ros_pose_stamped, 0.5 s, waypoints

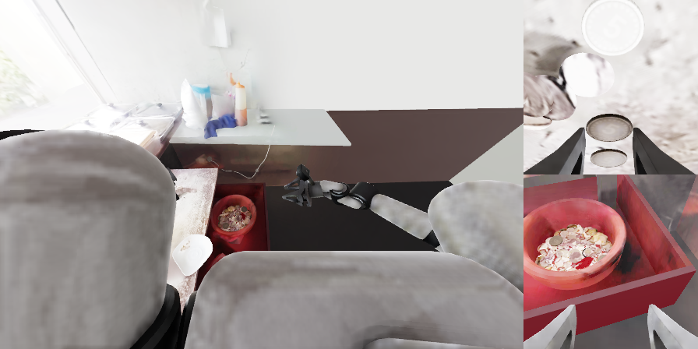R 435 -39 36, 22 87 -44, 97 -25 -1, 45. L 461 450 13, 21 21 -95, -70 72 0, 30. Base. Camera 64 58 513, 70 0 -71, 0 -100 0
right_pose: {position: {x: 0.4348, y: -0.0385, z: 0.0359}, orientation: {x: -0.673, y: -0.517, z: -0.416, w: 0.327}}
right_gripper: {position: 0.0453}
left_pose: {position: {x: 0.4611, y: 0.4504, z: 0.0131}, orientation: {x: -0.372, y: 0.916, z: 0.059, w: 0.139}}
left_gripper: {position: 0.0303}
base: {forward: 0.0000, left: 0.0000, turn_left: 0.000}

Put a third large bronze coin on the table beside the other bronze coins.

right_pose: {position: {x: 0.4351, y: -0.0388, z: 0.0361}, orientation: {x: -0.674, y: -0.517, z: -0.417, w: 0.324}}
right_gripper: {position: 0.0462}
left_pose: {position: {x: 0.4636, y: 0.4515, z: 0.0131}, orientation: {x: -0.372, y: 0.916, z: 0.059, w: 0.139}}
left_gripper: {position: 0.0345}
base: {forward: -0.0002, left: 0.0002, turn_left: -0.001}
